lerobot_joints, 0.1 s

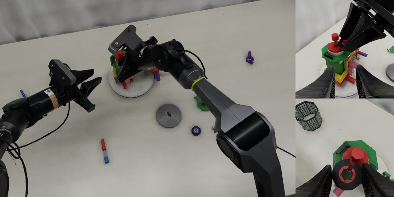R joints 24 127 -111 18 42 -27, 497 10 167, 45 46 -77, 72 -70 0, 36. L joints -5 110 -61 76 -48 -48, 444 101 184, 54 -77 -34, -82 -58 0, 26. Camera -6 9 986, 42 -5 -91, -13 -99 0
{"right_j1.pos": 23.7, "right_j2.pos": 126.9, "right_j3.pos": -110.7, "right_j4.pos": 17.5, "right_j5.pos": 42.0, "right_j6.pos": -27.2, "right_grip.pos": 36, "left_j1.pos": -4.6, "left_j2.pos": 109.9, "left_j3.pos": -60.9, "left_j4.pos": 76.3, "left_j5.pos": -48.4, "left_j6.pos": -47.9, "left_grip.pos": 27}

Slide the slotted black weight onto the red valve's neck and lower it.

{"right_j1.pos": 23.6, "right_j2.pos": 127.5, "right_j3.pos": -111.6, "right_j4.pos": 18.2, "right_j5.pos": 42.3, "right_j6.pos": -27.9, "right_grip.pos": 0, "left_j1.pos": -4.6, "left_j2.pos": 109.9, "left_j3.pos": -60.9, "left_j4.pos": 76.3, "left_j5.pos": -48.4, "left_j6.pos": -47.9, "left_grip.pos": 27}
